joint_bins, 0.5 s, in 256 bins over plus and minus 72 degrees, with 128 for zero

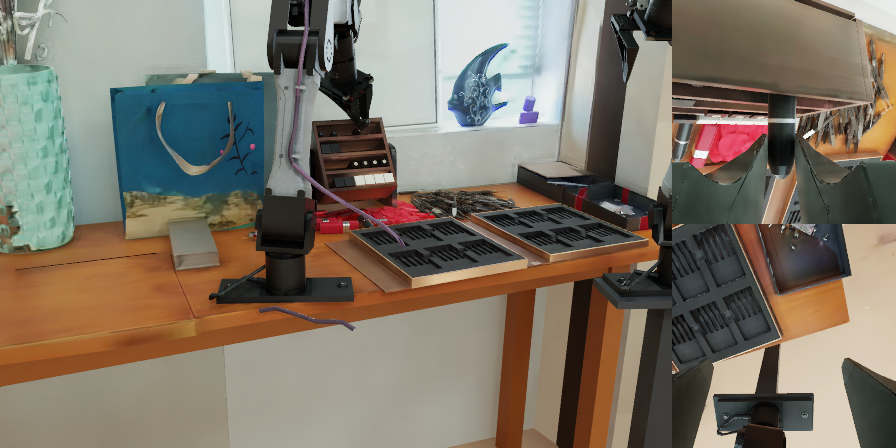R joints -12 85 110 -87 -6 -9, 273 -354 304, 48 0 -87, -2 -100 -1, 87. L joints -15 110 109 -60 0 -55, 436 167 198, 48 -12 -87, 54 -74 40, 17. Camera -1015 268 444, 95 -3 -31, -4 -100 0

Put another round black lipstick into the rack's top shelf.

128 128 128 128 128 128 255 129 130 128 131 128 130 41
